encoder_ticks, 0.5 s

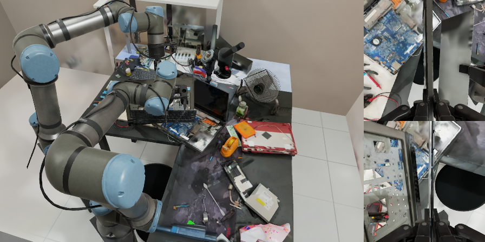R joints -57 -77 -117 -63 98 73, 427 -118 262, 12 22 -97, -62 -75 -25, 6. L joints -97 -102 -75 -104 73 30, 497 0 341, -21 -29 -93, -54 -76 36, 8. Camera -89 -786 1112, 46 50 -73, 73 -68 0
1401,1169,722,1334,3165,2880,6,941,888,1192,864,2878,2385,8

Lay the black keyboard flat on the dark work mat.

1258,1079,823,1097,3170,2943,0,941,888,1192,864,2878,2385,0
